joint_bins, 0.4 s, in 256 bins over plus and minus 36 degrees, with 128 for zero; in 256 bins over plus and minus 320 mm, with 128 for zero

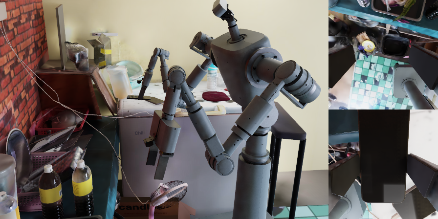R joints 143 -72 -15 -109 -7 126 -62, 370 -756 220, 35 -4 -94, -29 -95 -7, 74. L joints -152 -89 102 -114 -9 139 -18, 602 413 358, 24 1 -97, 0 -100 -1, 88. Base. Head -29 49. Camera 872 1391 930, -28 -90 -34, -96 29 0

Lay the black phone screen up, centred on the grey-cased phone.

120 133 171 114 96 109 133 182 128 128 128 128 128 128 128 254 128 128 128 128 128
